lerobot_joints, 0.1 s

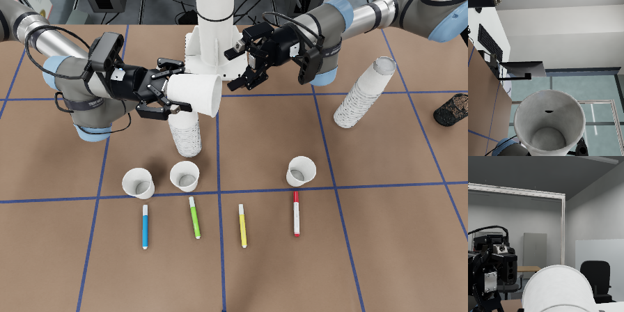R joints 41 -57 81 25 100 27, 507 -55 403, 27 96 9, 96 -27 0, 72. L joints -30 -119 -101 -177 -83 -109, 465 14 411, 49 -87 -6, -3 -8 100, 87. Camera 840 -15 825, -41 7 -91, 6 100 5
{"right_j1.pos": 40.6, "right_j2.pos": -56.6, "right_j3.pos": 80.5, "right_j4.pos": 24.6, "right_j5.pos": 100.4, "right_j6.pos": 26.7, "right_grip.pos": 82, "left_j1.pos": -29.8, "left_j2.pos": -118.7, "left_j3.pos": -100.5, "left_j4.pos": -176.5, "left_j5.pos": -83.2, "left_j6.pos": -109.3, "left_grip.pos": 100}

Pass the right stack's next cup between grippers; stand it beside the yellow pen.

{"right_j1.pos": 40.6, "right_j2.pos": -56.6, "right_j3.pos": 80.5, "right_j4.pos": 24.6, "right_j5.pos": 100.5, "right_j6.pos": 26.7, "right_grip.pos": 81, "left_j1.pos": -30.0, "left_j2.pos": -119.3, "left_j3.pos": -99.7, "left_j4.pos": -176.6, "left_j5.pos": -83.3, "left_j6.pos": -109.4, "left_grip.pos": 100}
